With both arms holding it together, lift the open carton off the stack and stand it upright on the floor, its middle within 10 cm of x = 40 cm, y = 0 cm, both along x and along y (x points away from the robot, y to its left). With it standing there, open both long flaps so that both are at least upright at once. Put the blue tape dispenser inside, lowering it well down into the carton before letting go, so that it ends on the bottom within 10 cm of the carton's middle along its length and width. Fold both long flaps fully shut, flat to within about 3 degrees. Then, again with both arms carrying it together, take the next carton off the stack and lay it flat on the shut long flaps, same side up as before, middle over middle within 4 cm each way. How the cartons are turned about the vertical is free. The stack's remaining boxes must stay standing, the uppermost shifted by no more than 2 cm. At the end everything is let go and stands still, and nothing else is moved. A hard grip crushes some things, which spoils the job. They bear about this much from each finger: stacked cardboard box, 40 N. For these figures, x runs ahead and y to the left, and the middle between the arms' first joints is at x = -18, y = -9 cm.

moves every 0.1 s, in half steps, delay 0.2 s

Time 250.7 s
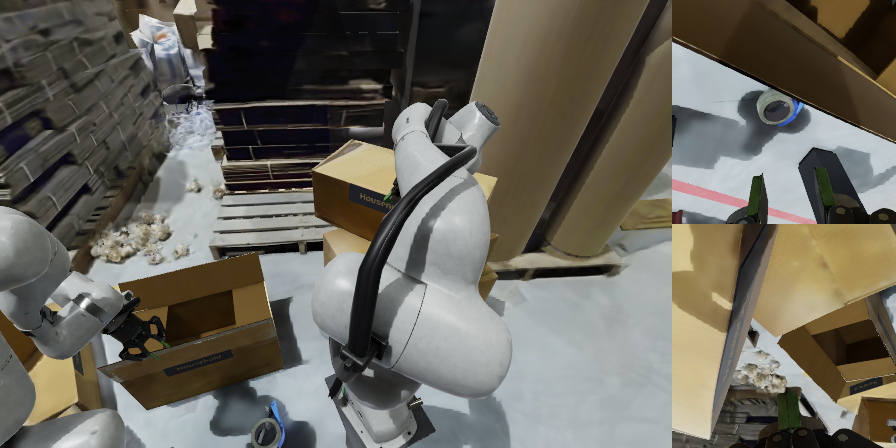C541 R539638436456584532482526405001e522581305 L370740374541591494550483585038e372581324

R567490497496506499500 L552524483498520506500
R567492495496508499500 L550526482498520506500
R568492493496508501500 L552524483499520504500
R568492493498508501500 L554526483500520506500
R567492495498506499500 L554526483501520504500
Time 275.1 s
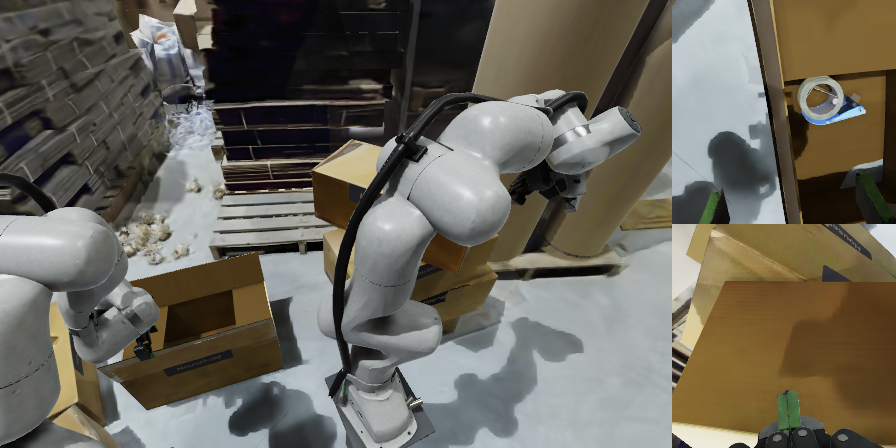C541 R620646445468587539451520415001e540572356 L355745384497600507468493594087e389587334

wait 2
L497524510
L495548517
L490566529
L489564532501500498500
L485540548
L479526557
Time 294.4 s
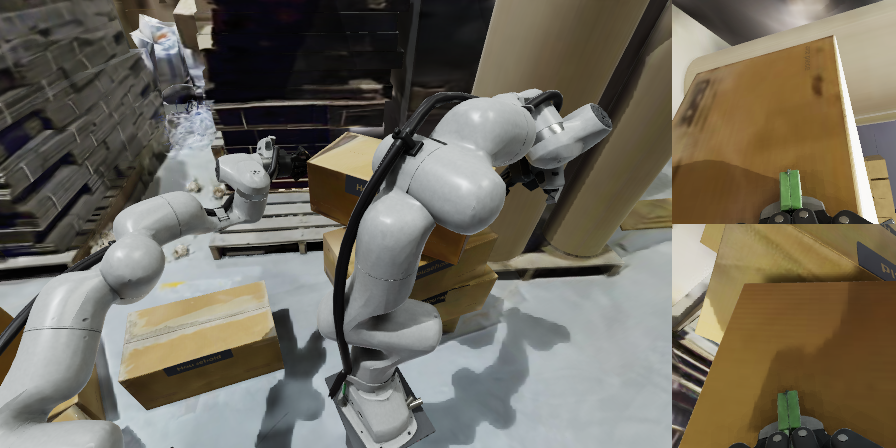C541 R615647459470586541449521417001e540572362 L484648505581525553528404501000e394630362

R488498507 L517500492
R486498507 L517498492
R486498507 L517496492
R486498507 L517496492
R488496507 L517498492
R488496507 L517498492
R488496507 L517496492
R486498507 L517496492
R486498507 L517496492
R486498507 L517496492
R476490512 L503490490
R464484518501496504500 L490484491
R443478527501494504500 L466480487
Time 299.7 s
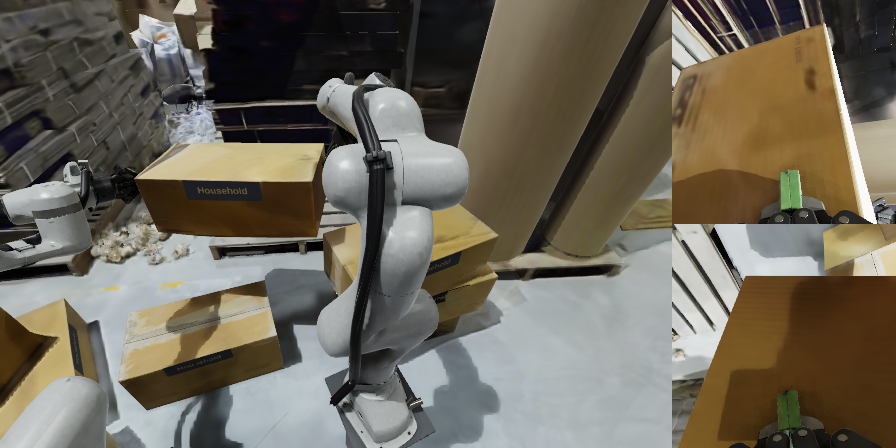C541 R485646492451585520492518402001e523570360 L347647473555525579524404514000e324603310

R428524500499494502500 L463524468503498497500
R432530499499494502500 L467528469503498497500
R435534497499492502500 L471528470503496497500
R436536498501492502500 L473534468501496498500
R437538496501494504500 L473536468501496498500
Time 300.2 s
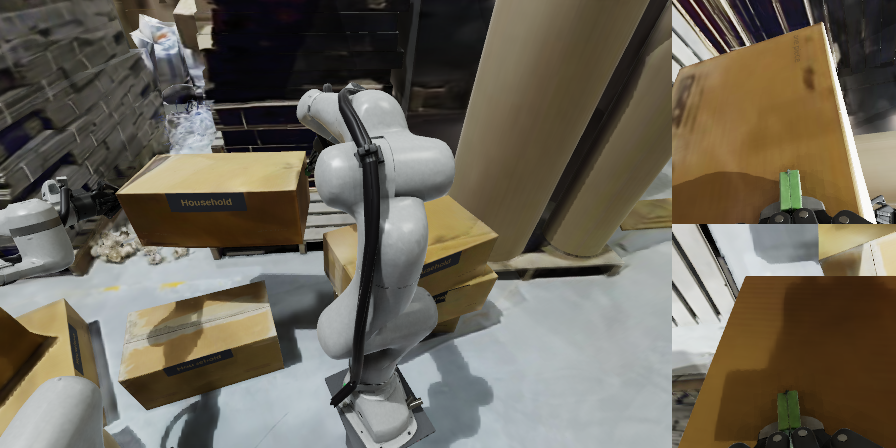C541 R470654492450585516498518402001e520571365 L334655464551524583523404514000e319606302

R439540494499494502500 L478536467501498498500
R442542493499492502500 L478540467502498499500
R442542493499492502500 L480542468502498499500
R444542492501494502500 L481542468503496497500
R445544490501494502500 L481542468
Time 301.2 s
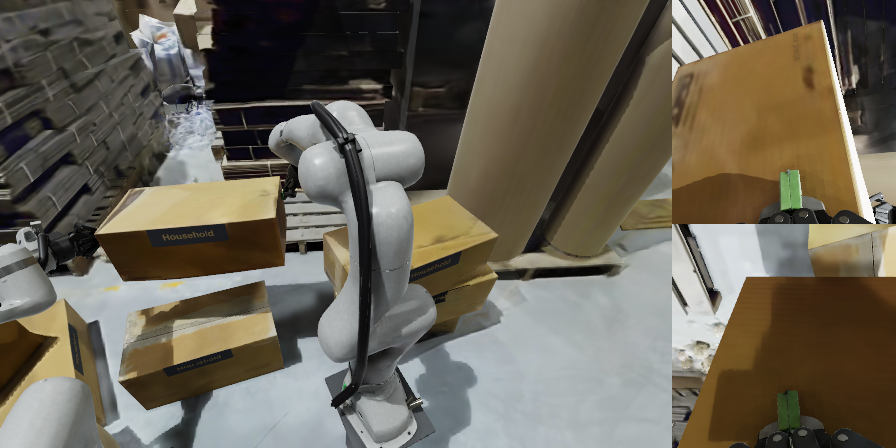C541 R448678488449585511510518402001e511575376 L316679444542525587521404517000e311616286

R448542484501494502500 L489542464501498498500
R453540482501494502500 L492538469501498496500
R466524487 L500522484
R470518488 L504516486
R472516487499496502500 L505516487
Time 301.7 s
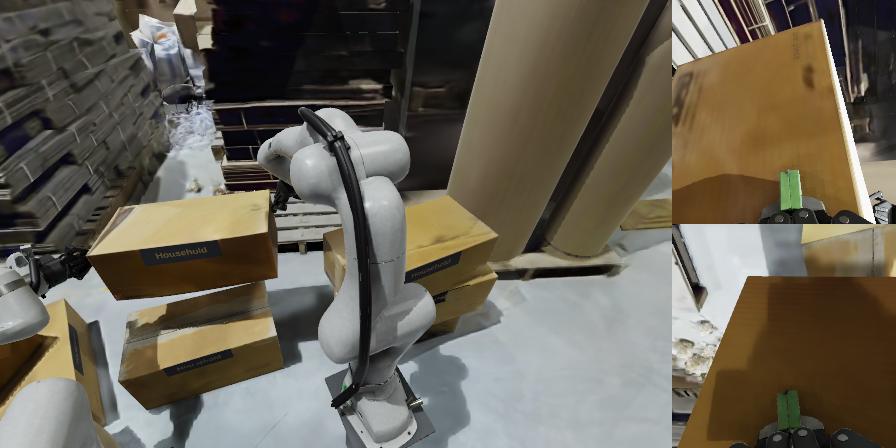C541 R440689485449585509514519403001e507578381 L309690435539524589520404518000e309620279

R471520486 L504518485501502498500
R472516489 L507512489
R477506492 L509508496
R480506491 L509506498
R480506491499498502500 L511506497502502499500
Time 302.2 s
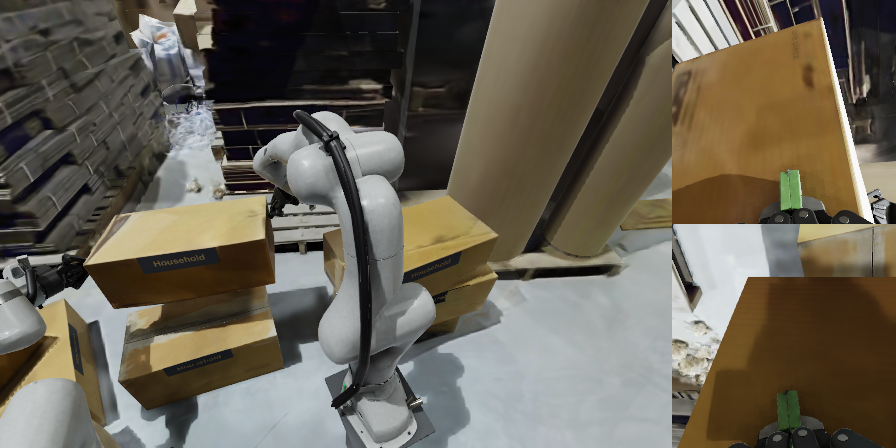C541 R437694483449585508515519403001e506579383 L308695431538525589520404518000e308622276

R478508490 L509506496
R478508490 L509506496
R478506490499498502500 L509506496
R481502493 L512502501
R483498494 L514498504
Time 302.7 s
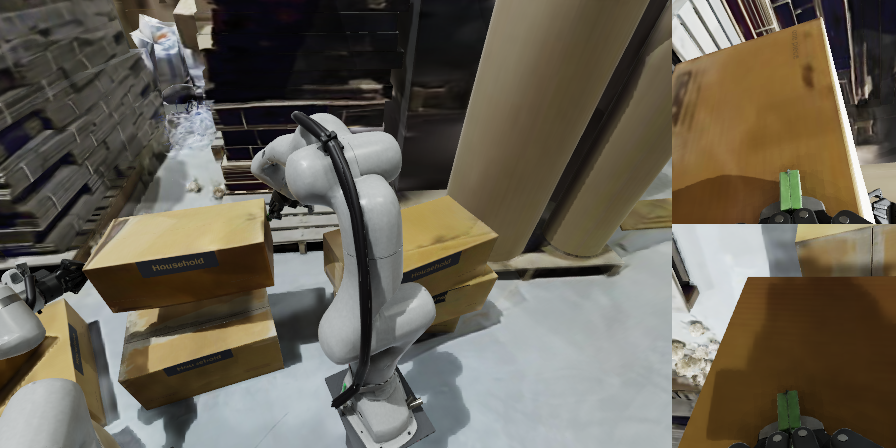C541 R435696482449585508516519403001e505580383 L307697429537525589520404518000e308624275

R485496496 L515494506
R485498494 L514494508
R485498494 L515494506
R485498494 L513496505
R485496494 L513496505
R485496494 L513496505
R485496494 L513496505
R485496494 L513496505
R485496494 L513496505
R485496494 L513496505
R485496494 L513496505
R480506491498498501500 L511506497501500498500
R475516485 L507516489
R468532479500494500500 L505528474
R467538477 L504534468503500497500
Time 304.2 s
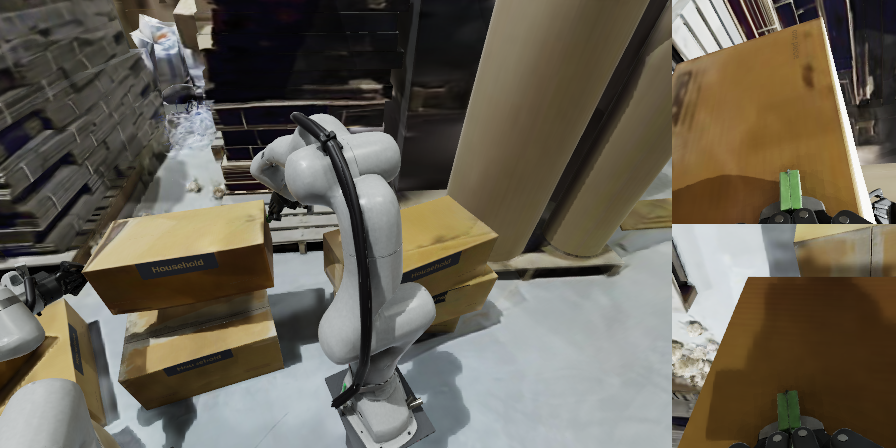C541 R434698481449586507517518403001e504581384 L306700427536525590520404519000e308625273

R466544472500496500500 L506540462
R468544471500496500500 L508542463502500499500
R470544472500496500500 L510542463502500499500
R473546470500496500500 L511542466502500499500
R475546469501494498500 L512544464502500499500
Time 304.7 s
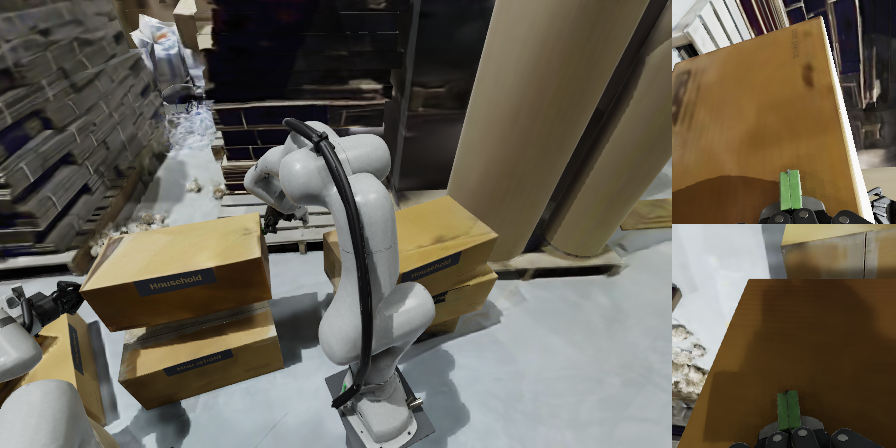C541 R430710475450587506521518404001e500584388 L304711416534525591519404520000e308630266

R475546469 L512544464501500498500
R475546471500496500500 L513544466501500496500
R477548471500496500500 L515546467503500497500
R478550472501496498500 L516548469
R478548474 L516546471502500499500
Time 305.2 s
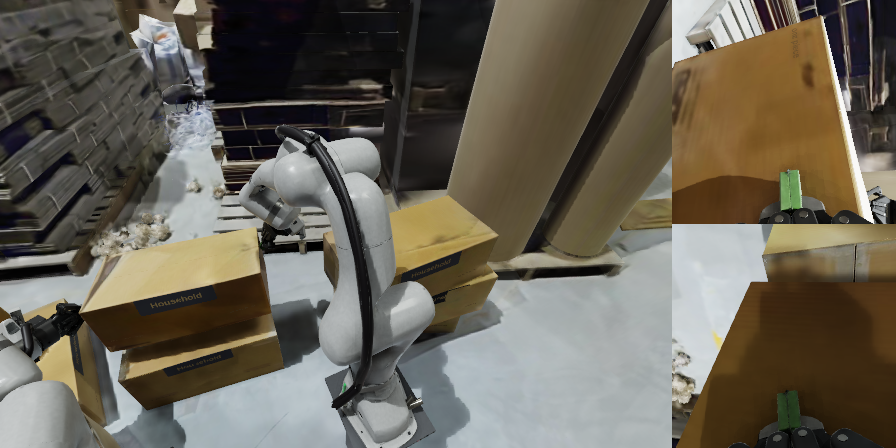C541 R427723469452588504525518405001e496588392 L304724405531525591517404521000e308635260

R479542476 L516538479
R482536481500498500500 L516534486
R483526487 L516530494
R481522487 L513524497502502499500
R480518489 L512518501
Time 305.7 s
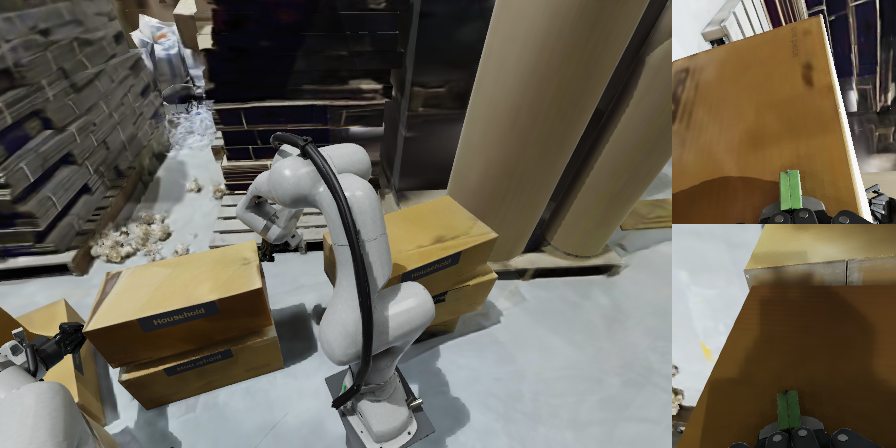C541 R426735465454589504527518405001e493593397 L304735398530525592517404521000e308641256

R482516489499498502500 L514514502
R482512489 L514514502
R484510490 L514512504
R484510490 L514512504
R484510492 L513512505
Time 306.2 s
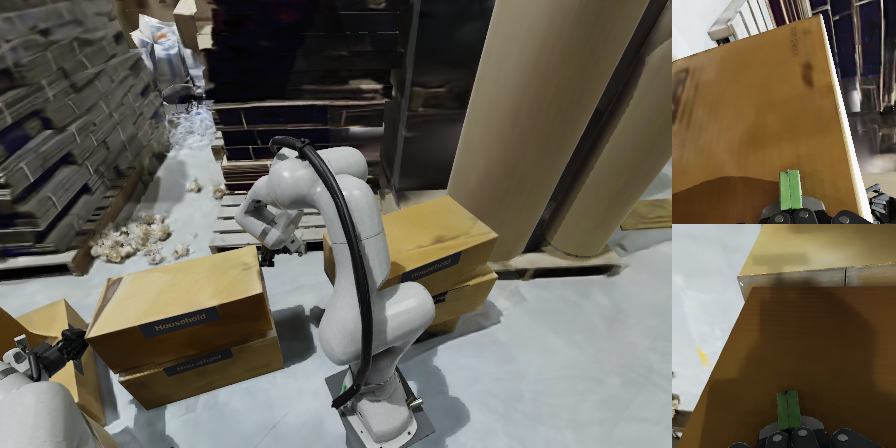C541 R426739464455589505527519406001e492596399 L304739396529525592517404521000e308644255

R484512492 L513512505
R484512492 L513512505
R484512492 L515514506502502499500
R481510493498498501500 L513516507
R483504494 L513510507
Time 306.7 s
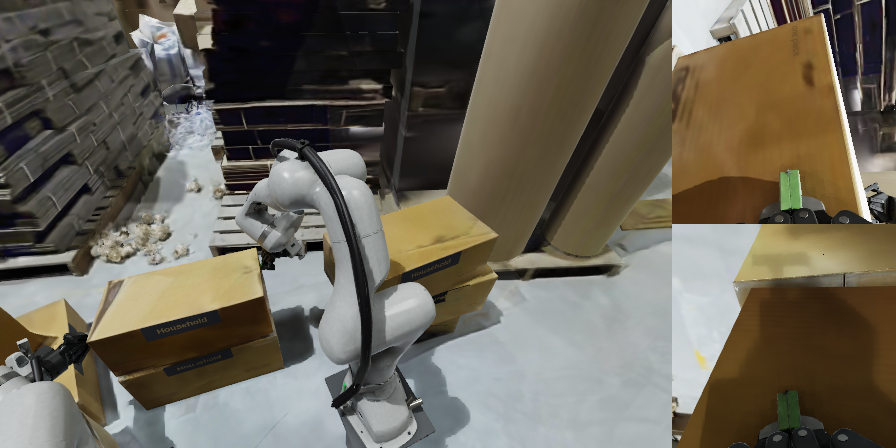C541 R426743463455589505527519406001e491598401 L304742395529525592517404521000e308646255

R484506492 L513508507
R484508490 L513510507
R484508492 L513510507
R483502494 L512506509
R483500494 L512502509
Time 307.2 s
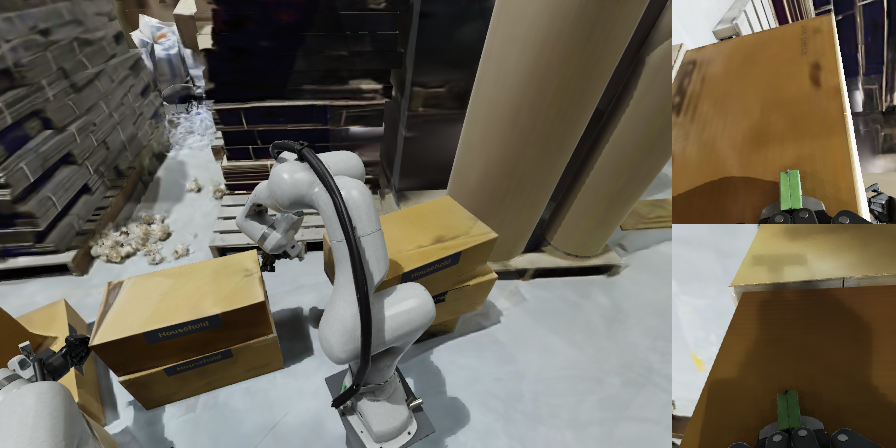C541 R426745463455589504528518406001e491599402 L305745395529525592517404521000e308648255

R483500494 L512502509
R483500494 L512502509
R483500494 L512502509
R483500494 L512502509
R483500494 L512502509
R483500494 L512502509
R483500494 L512502509
R483500494 L512502509
R483500494 L512502509
R483500494 L512502509
R501498502 L493502504
R522496512 L473502499
R539478518499498502514 L456484493501502498514
R550460521500498500506 L448466486499500498507
R533426509500500500519 L468432489499500498519
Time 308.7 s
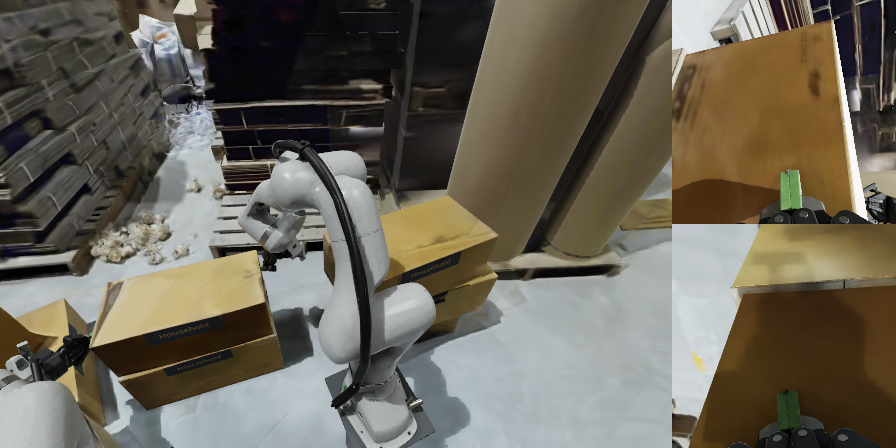C541 R430744466454589504528518406003e493597400 L300744395530524592517403520003e308645256

R516408500500500500510 L483412494500502500511
R509418496500500500521 L495420497500502500520
R511442497499500498511 L493442494498500499511
R509480498499500498508 L497476497501498498508
R502496499 L500494500
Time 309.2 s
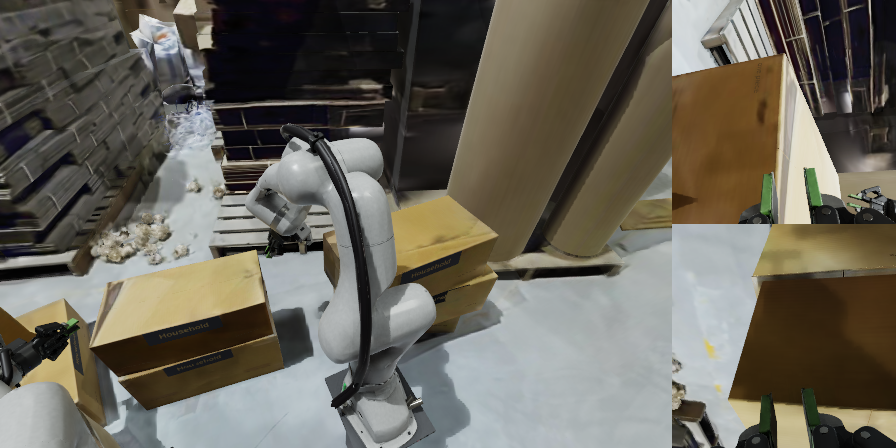C541 R435725467453588504528519406029e499587392 L294726393530525592517404520028e310633255

L498504499
L496502501
L496502501
L496502501
hold
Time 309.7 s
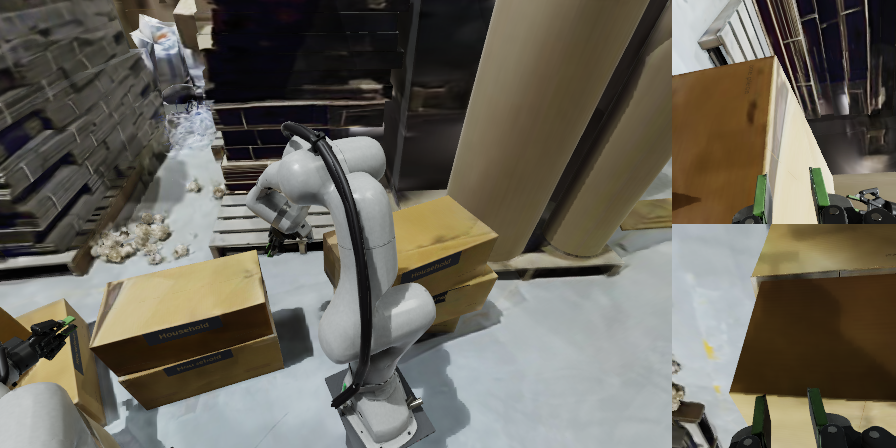C541 R435724467454589503528518406031e499586391 L295725393530524592516403520031e311631254

hold
hold
hold
hold
hold
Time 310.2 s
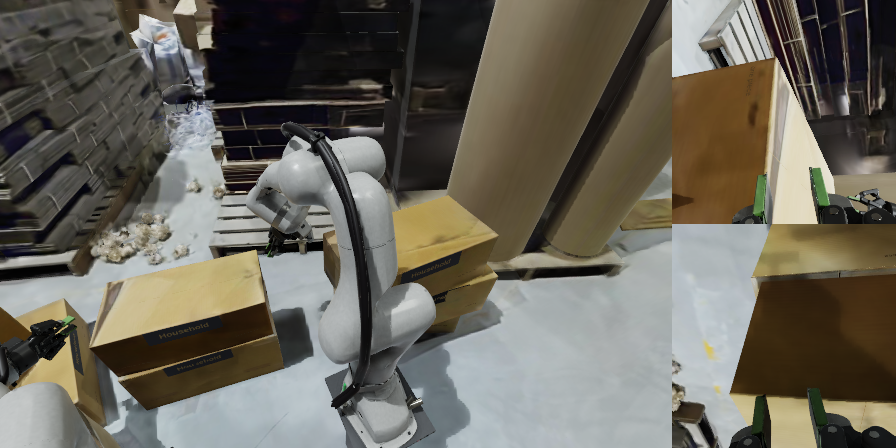C541 R435724467454589504528518406031e499586391 L294725393530524592516403520031e311631254

hold
hold
hold
hold
hold
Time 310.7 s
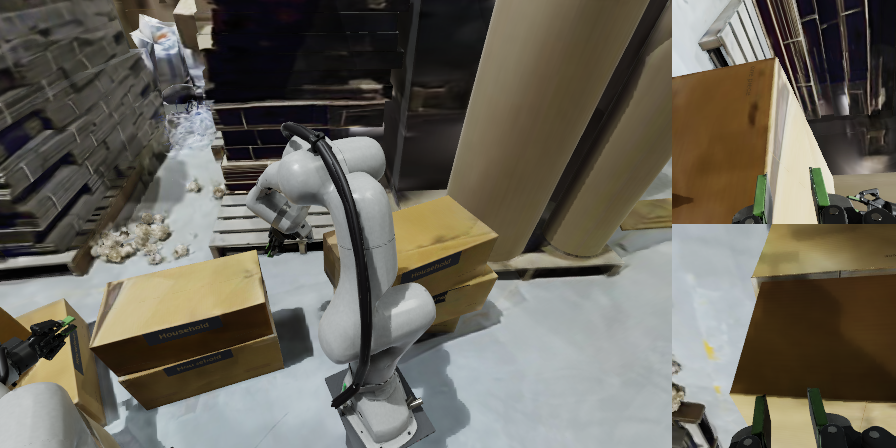C541 R435724467454589504528518406031e499586391 L294725393530524592516403520031e311631254

hold
hold
hold
hold
